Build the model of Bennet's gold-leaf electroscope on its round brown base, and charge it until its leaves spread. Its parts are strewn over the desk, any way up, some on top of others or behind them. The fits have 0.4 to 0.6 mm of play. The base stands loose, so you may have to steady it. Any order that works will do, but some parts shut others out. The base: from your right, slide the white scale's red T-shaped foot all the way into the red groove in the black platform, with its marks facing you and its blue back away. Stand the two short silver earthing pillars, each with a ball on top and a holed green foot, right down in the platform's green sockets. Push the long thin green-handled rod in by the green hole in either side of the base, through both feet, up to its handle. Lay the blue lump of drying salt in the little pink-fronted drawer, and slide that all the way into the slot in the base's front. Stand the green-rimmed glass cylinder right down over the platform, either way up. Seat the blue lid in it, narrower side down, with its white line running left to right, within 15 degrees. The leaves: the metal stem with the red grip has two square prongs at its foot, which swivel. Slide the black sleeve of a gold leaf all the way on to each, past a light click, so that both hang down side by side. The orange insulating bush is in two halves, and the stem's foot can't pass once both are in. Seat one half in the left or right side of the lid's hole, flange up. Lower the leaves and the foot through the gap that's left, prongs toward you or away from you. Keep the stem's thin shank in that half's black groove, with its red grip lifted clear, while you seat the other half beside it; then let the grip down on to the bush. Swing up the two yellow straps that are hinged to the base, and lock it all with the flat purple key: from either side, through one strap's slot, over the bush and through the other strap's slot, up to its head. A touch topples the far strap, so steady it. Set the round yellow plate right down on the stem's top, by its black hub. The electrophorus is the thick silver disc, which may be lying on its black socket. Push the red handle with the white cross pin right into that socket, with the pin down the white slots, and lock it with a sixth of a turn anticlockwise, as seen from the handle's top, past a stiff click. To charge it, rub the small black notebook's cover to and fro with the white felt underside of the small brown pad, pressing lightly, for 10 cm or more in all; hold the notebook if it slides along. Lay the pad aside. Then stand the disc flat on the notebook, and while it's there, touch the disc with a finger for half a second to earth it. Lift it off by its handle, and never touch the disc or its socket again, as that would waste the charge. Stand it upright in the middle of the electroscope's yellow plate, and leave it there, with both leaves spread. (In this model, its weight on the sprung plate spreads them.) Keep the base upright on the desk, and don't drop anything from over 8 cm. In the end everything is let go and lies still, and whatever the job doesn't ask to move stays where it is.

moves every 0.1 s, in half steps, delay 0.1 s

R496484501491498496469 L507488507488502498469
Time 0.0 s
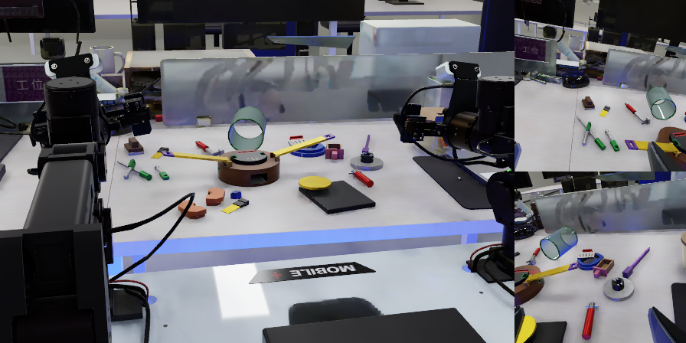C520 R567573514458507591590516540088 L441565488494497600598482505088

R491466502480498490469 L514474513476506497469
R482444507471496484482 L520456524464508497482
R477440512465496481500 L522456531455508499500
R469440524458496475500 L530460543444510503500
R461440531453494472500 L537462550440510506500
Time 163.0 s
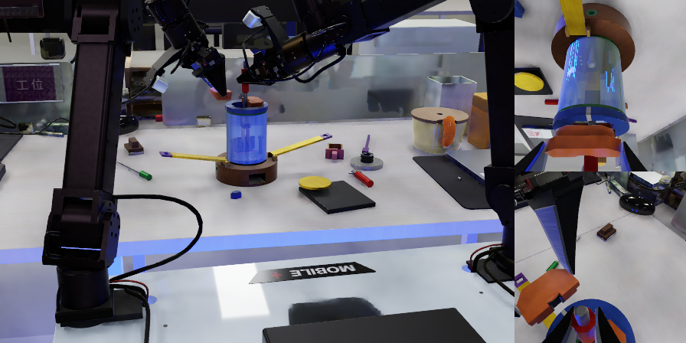C520 R491563542418544538541499591013 L483567537548586519464500593050

hold
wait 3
L511504506
L520508510
L520510512
L518512512
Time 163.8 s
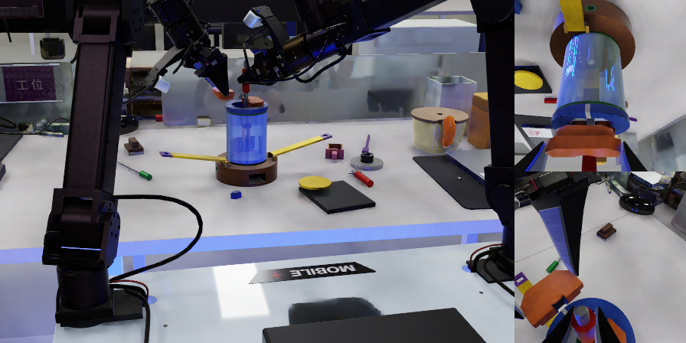C520 R491563542418544538542499591013 L485568537548586519464500593050

L514510511
L514510511
L514510513
L514512513
L514512511
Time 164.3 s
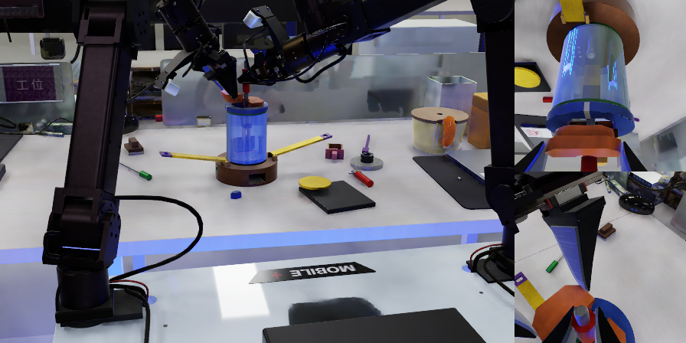C520 R491563542419544538542499591013 L488569538548586519464500593050

L510508510
L504506509
L499504506
L499504506
L499506506
L499506506
L499504504
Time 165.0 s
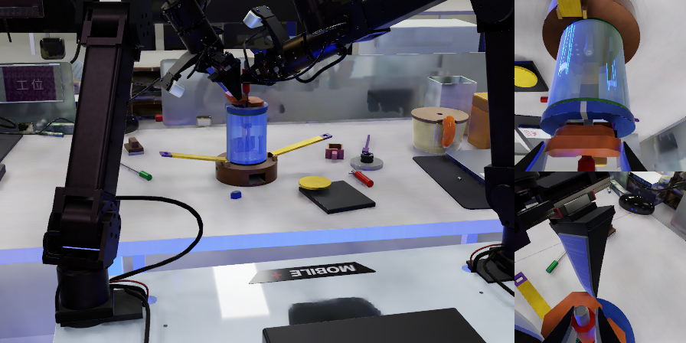C520 R491563542419544538542499591013 L490570539548586519464499593050

hold
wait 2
L506500501
L512500502
L514500503
L510502502500500502490
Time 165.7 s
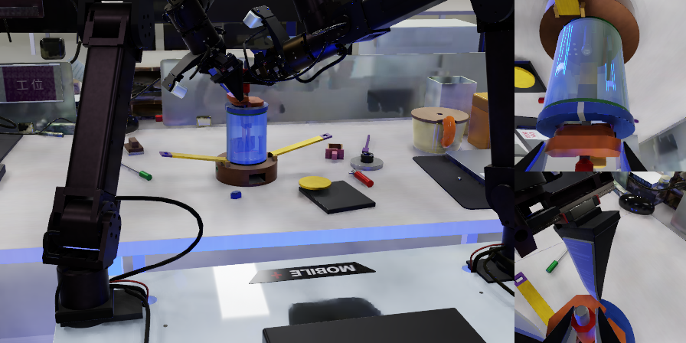C520 R491563542419544538542499591013 L491570540547586519464499593050

L504508501
L502512500
L500514500
L500512500
L500514500
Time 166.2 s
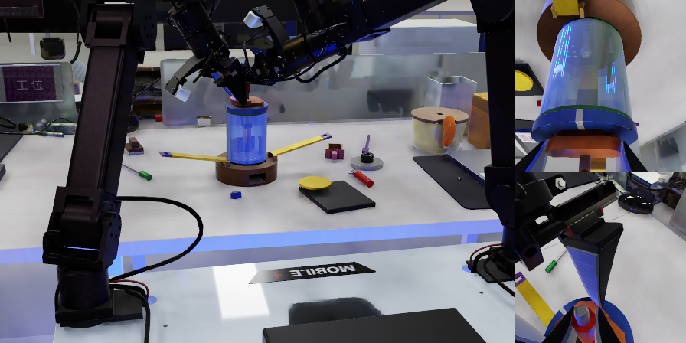C520 R491563542419544538542499591013 L492573540546587519464499593050

L500512500
L500500500
hold
hold
hold
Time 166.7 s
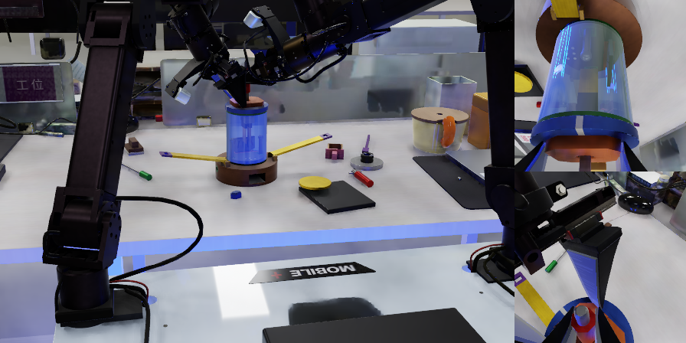C520 R491563542419544538542499591013 L492573540547586519464499593050

hold
L500502500500500500514
L500502500500500500513
L500502500500500500512
hold
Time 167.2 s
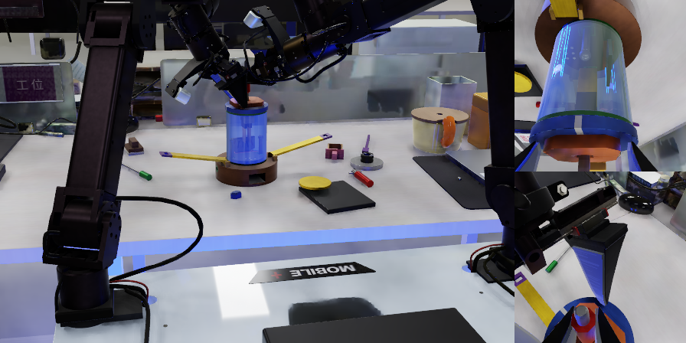C520 R491563542419544538542499591013 L492573540547586519464499593061

hold
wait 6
R500506500
R500512500
R500512502
R500514502
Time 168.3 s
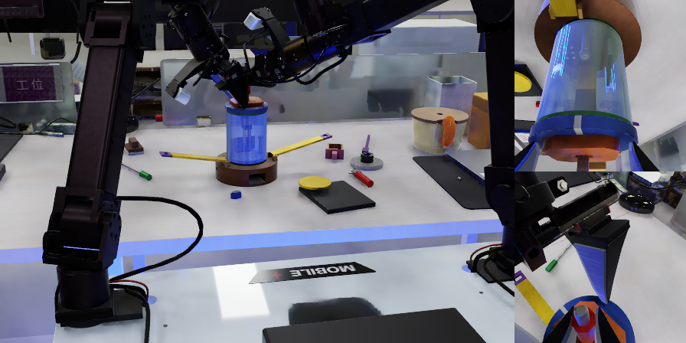C520 R491564542419544538542499591013 L492573541547586519464499593062

R500518502
R498522502
R498518500
R498516500
R500518502
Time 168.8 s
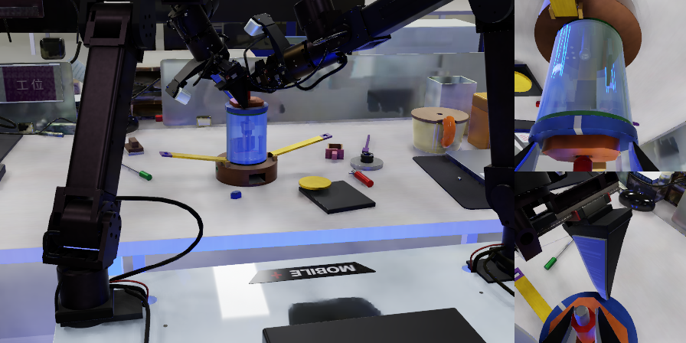C520 R492566542418544538542499591013 L492573541547586519464499593062

R500520502
R498514502
R498512500
R500512502
R500512502
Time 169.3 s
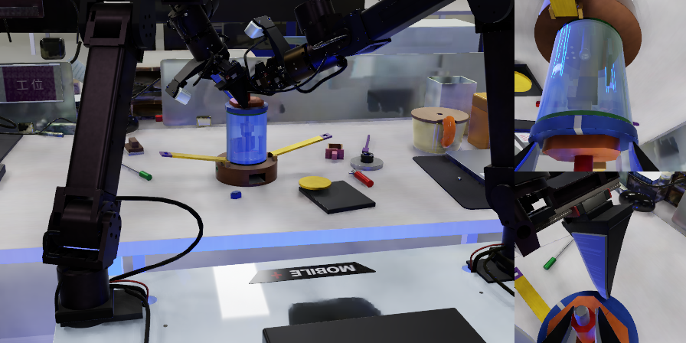C520 R491567542418543538542499591013 L492573541547586519464499593062

R500512502
R500512502
R500512502
R500500500500500500490
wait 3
R500508500
R500514500
R500516500
R500520500
